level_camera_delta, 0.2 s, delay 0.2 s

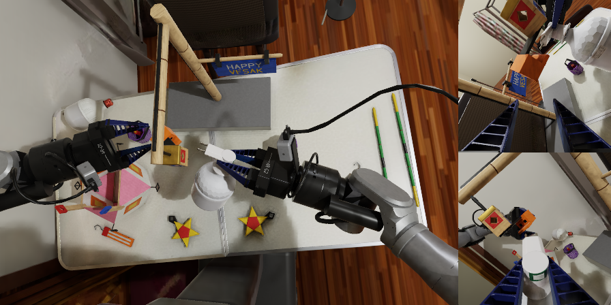R -122 573 58, -93 -10 34, 19 67 72, 32. L -291 557 106, 92 28 27, -1 72 -69, 52. Camera 903, -19 98 12, 98 19 0

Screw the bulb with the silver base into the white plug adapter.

R477490491524491478468 L493492499531515497501
